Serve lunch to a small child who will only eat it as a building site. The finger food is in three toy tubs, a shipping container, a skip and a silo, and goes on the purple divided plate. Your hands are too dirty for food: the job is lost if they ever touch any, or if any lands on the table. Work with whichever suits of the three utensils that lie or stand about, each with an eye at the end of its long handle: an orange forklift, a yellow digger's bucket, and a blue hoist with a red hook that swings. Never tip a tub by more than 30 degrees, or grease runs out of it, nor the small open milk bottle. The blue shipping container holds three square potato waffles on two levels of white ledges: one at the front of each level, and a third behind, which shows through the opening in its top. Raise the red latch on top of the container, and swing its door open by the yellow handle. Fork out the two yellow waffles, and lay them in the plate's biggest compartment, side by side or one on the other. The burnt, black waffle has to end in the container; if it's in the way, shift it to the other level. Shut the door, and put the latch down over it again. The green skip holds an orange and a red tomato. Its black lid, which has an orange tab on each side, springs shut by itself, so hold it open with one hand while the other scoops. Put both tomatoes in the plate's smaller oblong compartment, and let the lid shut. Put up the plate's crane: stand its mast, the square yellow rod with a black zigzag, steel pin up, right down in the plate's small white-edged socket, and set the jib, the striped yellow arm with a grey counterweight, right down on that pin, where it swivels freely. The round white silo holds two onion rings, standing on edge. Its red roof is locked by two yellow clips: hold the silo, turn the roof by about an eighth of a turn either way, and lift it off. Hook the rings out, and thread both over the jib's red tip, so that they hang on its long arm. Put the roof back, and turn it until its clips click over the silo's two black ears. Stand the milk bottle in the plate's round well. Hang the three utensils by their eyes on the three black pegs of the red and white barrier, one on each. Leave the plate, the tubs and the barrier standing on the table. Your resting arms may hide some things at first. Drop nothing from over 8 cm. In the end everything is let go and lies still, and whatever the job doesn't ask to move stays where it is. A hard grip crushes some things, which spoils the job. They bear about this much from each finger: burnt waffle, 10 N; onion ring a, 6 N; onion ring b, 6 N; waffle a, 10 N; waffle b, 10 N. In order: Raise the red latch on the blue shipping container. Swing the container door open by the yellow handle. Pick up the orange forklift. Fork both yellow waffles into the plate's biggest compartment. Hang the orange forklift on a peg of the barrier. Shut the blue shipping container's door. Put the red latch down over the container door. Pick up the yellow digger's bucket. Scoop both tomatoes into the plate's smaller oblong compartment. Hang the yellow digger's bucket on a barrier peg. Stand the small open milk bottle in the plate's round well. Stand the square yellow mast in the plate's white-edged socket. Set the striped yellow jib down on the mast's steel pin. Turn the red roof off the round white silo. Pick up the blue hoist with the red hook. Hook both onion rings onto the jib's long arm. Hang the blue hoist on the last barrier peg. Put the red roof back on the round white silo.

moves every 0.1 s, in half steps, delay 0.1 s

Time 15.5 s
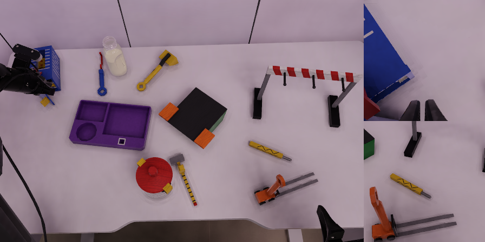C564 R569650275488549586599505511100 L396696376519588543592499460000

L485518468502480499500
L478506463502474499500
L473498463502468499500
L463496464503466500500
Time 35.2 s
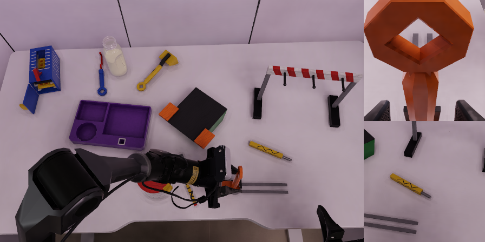C564 R569650275488549586599505511100 L530696302583556497496500400043

L493506501
L469490501
L448476501
L431464500
L426456501
L449470497
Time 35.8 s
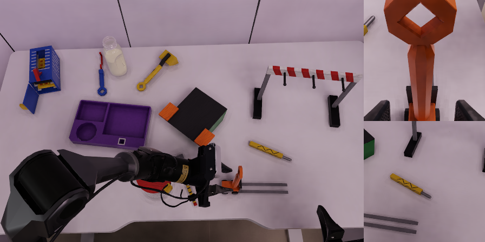C564 R569650275488549586599505511100 L522691303583556497496500400043

L472486495
L489496494
L492498497
L493498498
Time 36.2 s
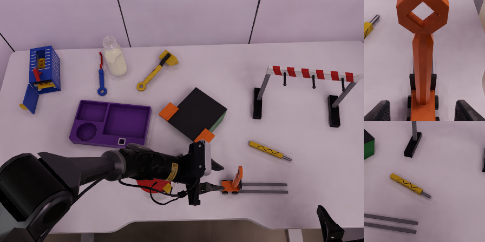C564 R569650275488549586599505511100 L519689303583556497496500400043

L493498498
L493498498
L493498498
L493498498
L494500500
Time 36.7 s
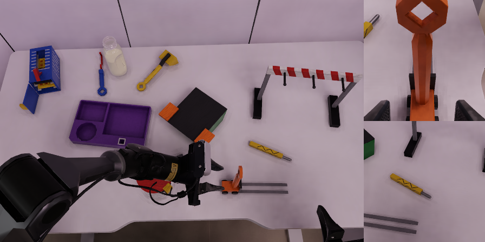C564 R569650275488549586599505511100 L518689303583556497496500400043

hold
hold
hold
L497478500499498498500
L496458498499498496500
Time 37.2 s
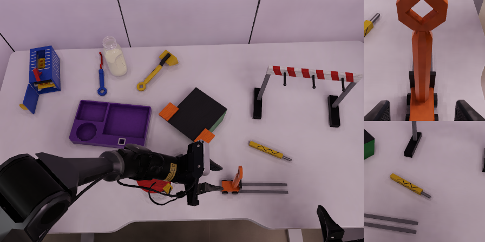C564 R569650275488549586599505511100 L518689303583556497497499400043

L496444498
L496440498500500497500
L497460500
L500478503
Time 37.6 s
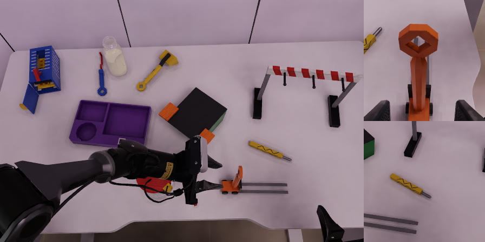C564 R569650275488549586599505511100 L517680301584555497497499400043

L502490506
L504494507
L504494507
L504494507
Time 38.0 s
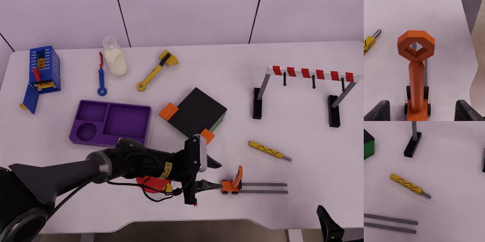C564 R569650275488549586599505511100 L517680302584555497497498400043

L504494507
L504494507
L504494507
L504494507
L504496505
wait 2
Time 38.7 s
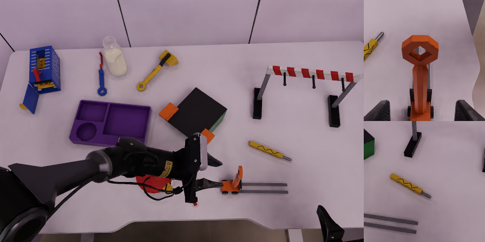C564 R569650275488549586599505511100 L518679302584554497497499400043

hold
L520510501
L535518501500502500500
L533520501
L531524502
L530524503
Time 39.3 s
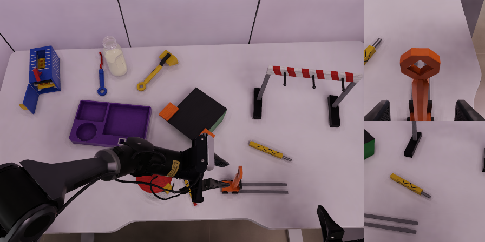C564 R569650275488549586599505511100 L522680302585553496496499400043

L531524502
L520520501
L517520501
L517518501501500502500
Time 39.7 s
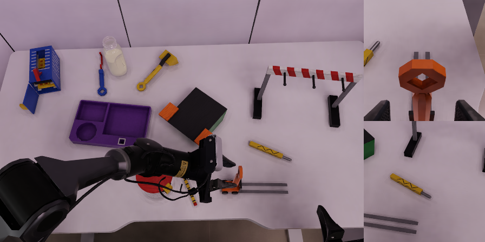C564 R569650275488549586599505511100 L526682303585553496496499400043

L517518501
L516518500
L516520500
L516520500
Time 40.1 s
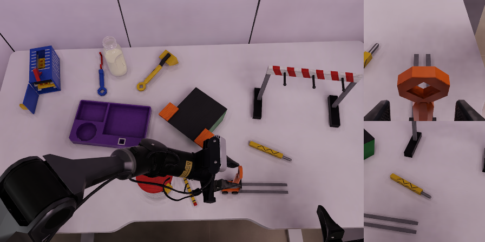C564 R569650275488549586599505511100 L528684303585553496495500400043

L513516499
L507512499
L503510500500498503460
L503510500500498503460
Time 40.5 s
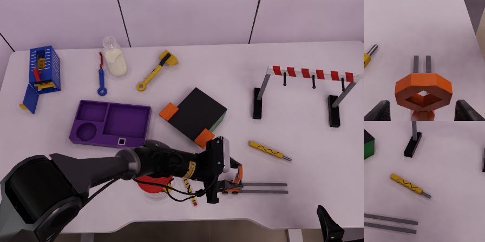C564 R569650275488549586599505511100 L529684303585553496495500400028

L503512500498498501472
L502510499498500501487
L502510499500500503487
L502510499500500503487
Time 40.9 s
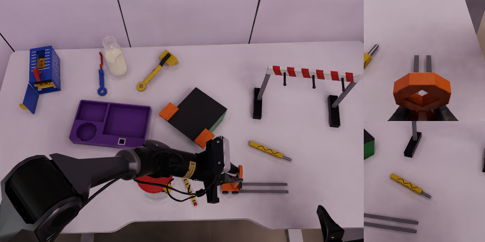C564 R569650275488549586599505511100 L530684303585553496496499400013

L502510499
L502510499
L502510499
L500510497
L500510497
L499510498
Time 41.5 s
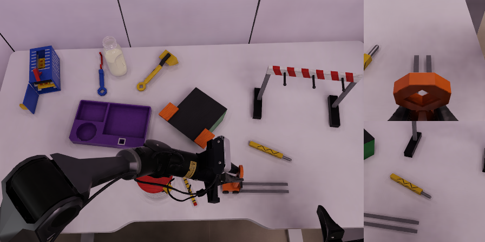C564 R569650275488549586599505511100 L530684303585553496495500400013

L499508498
L499508498
L499510498
L499508498
L499508498
L499510498
L499510498
L499508498
L499508498
L499508498
L499510498
L499510498
L499508498
L499508498
L499508498
L499508498
L497508500
L497508500
L497508500
L496480498
L496454498
L478426506500492497490
L462402512506488492490
L442384522511480485490
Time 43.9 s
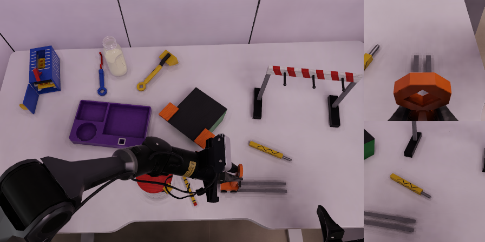C564 R569650275488549586599505511100 L528677303584554498497501400013

L425386526512474484490
L411390532513468481490
L406394532513466481490
L398402536511462479490
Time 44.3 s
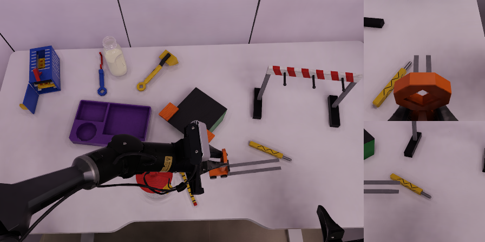C564 R569650275488549586599505511100 L515660307587546515512509401013

L394408537513460478490
L398430536510460481490
L407446531510464484490
L416458526507468486490
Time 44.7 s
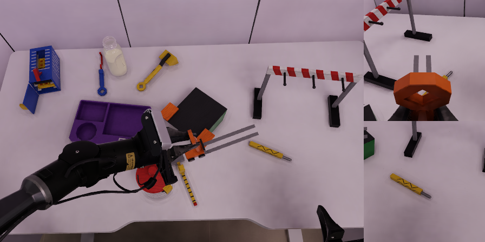C564 R569650275488549586599505511100 L497647315585536539537513408013

L416468526508468488490
L413472525506466489490
L420478525506468489490
L418484524505468490490
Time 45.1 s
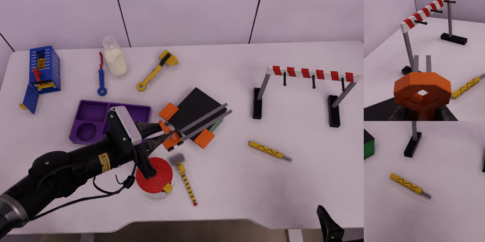C564 R569650275488549586599505511100 L484645319578531554553513416013

L415490524505466490490
L422492520505468490490
L421494522505466490490
L416494523505464490490
